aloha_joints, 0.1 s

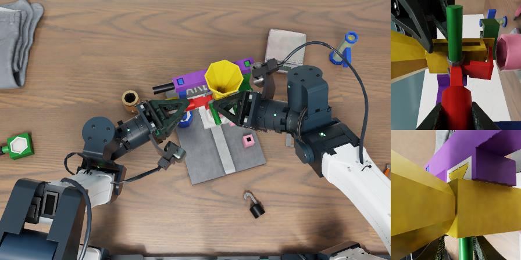R joints 20 80 48 -1 -45 45, 315 -15 219, 33 86 -39, 19 -47 -86, 24. L joints -12 92 22 72 49 91, 323 61 204, 51 -86 1, 4 1 -100, 21. Camera 22 38 925, 33 0 -95, 0 -100 0
[-0.204, 1.602, 0.379, 1.254, 0.852, 1.582, 0.24, 0.344, 1.398, 0.831, -0.011, -0.779, 0.794, 0.26]

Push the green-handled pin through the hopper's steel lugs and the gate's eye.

[-0.204, 1.602, 0.378, 1.254, 0.854, 1.581, 0.00, 0.305, 1.348, 0.806, -0.088, -0.828, 0.758, 0.26]
